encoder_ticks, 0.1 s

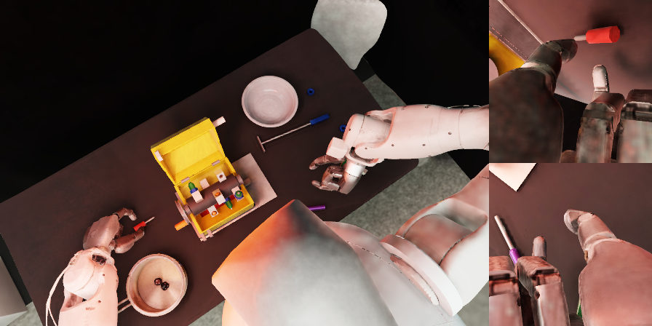R joints 141 -80 -85 119 82 -49 -29, 252 -255 83, 54 59 -61, 84 -41 35, 32, tips -54 -72 197, -50 -113 198, -28 -77 96, -8 -81 89, 10 -88 81. L joints 51 -64 20 87 -94 7 4, 456 226 41, -6 -46 -89, 99 6 -10, 28, tips -52 74 195, -51 111 195, -29 79 95, -10 81 92, 9 87 81. Camera 188 45 1038, 22 -17 -96, -61 -79 0
3657,1138,1084,3398,2986,1489,1715,32,-54,-72,197,-50,-113,198,-28,-77,96,-8,-81,89,10,-88,81,2631,1325,2276,3033,975,2124,2093,28,-52,74,195,-51,111,195,-29,79,95,-10,81,92,9,87,81

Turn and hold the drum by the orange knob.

3517,1207,1142,3374,3093,1488,1713,34,-54,-72,197,-50,-113,198,-28,-77,96,-8,-81,89,10,-88,81,2631,1325,2276,3033,975,2124,2093,30,-52,75,195,-51,110,195,-29,79,95,-10,81,92,9,87,81
